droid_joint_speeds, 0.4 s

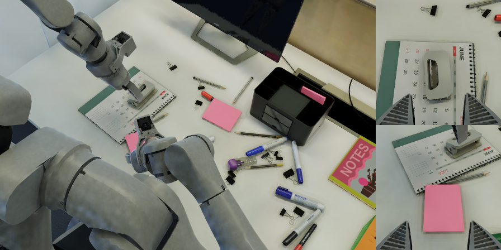R joints -72 -49 -28 -150 78 -74 -38, 312 -9 72, 37 44 -82, 77 -64 0, 81. L joints -47 38 149 -127 -146 -1 41, 464 137 85, 33 -6 -94, -17 -98 0, 70. Camera -159 -395 1074, 50 27 -82, 48 -88 1

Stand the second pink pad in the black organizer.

[0.07, -0.05, -0.14, 0.09, -0.24, 0.11, 0.22, 0.27, 0.00, 0.00, 0.00, 0.00, 0.00, 0.00, 0.00, 0.40]
